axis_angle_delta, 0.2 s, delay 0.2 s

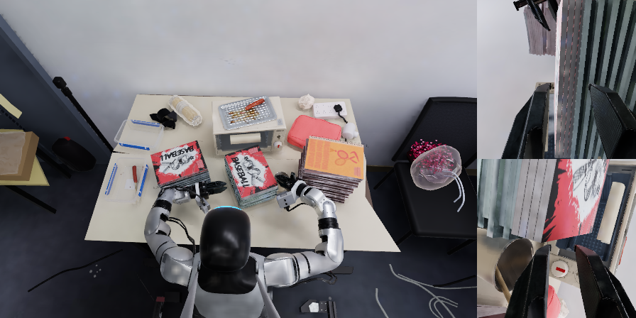R 344 -166 134, 61 64 -46, 32 33 89, 18. L 315 42 116, 22 -97 -2, -2 2 -100, 31. Camera -113 -44 1037, 51 3 -86, 4 -100 -2

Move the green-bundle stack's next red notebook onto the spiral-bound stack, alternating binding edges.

right position: 0.3 -0.8 -0.2; rotation: 0.09 -0.10 -0.99 1.3; gripper: 1.8
left position: 0.3 -1.2 0.5; rotation: -0.15 -0.17 -0.97 3.2; gripper: 3.2
